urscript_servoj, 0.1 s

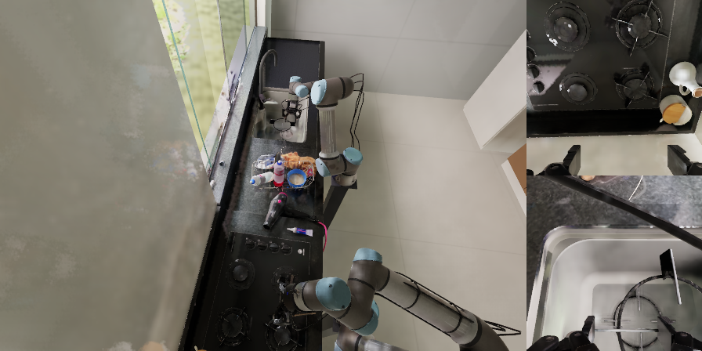R joints 24 -58 93 -107 -82 23, 383 -840 279, 1 34 -94, 100 0 1, 68. L joints 72 -127 112 -104 -82 -15, 372 455 682, 49 -2 -87, 3 100 -1, 88. Camera 383 614 1640, 8 -57 -82, -99 -14 0
servoj([0.4177, -1.0088, 1.6220, -1.8626, -1.4258, 0.4001]) # right
rq_move(58) # right
servoj([1.2487, -2.2172, 1.9576, -1.8068, -1.4364, -0.2572]) # left
rq_move(0) # left

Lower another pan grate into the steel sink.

servoj([0.4150, -0.8161, 1.6732, -2.1020, -1.4280, 0.3973]) # right
rq_move(175) # right
